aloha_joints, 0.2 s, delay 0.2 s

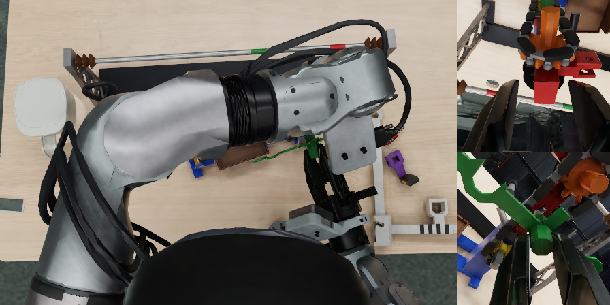R joints 1 -22 30 14 -38 -24 -34, 235 -96 141, 94 34 1, 23 -66 71, 16. L joints -114 8 -95 24 0 11 -76, 296 -75 235, 26 8 -96, -33 94 -1, 42. Camera 109 20 821, 18 0 -98, 2 -100 0
[-1.984, 0.143, -1.661, 0.417, -0.001, 0.195, -1.335, 0.51, 0.026, -0.377, 0.521, 0.245, -0.671, -0.412, -0.602, 0.19]

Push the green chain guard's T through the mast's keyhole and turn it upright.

[-2.002, 0.128, -1.718, 0.438, -0.058, 0.187, -1.301, 0.00, 0.024, -0.366, 0.520, 0.248, -0.662, -0.406, -0.600, 0.00]
